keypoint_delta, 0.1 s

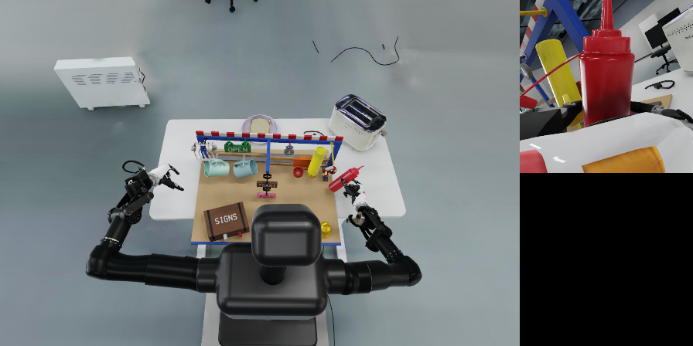R 400 1163 657, -51 -19 84, 68 51 53, 45, tips -45 112 189, -51 183 199, -51 123 149, -71 125 142, -93 128 136. L -325 1030 563, 73 68 2, -36 37 86, 91, tips -1 110 174, -4 222 177, 17 140 131, 32 150 122, 53 158 115. Camera 1299, 0 86 51, 100 0 0

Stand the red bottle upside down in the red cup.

R484500482540504523474463476t500500500i500500500 L500500500498502504502499496t500501500i500499500l500500500
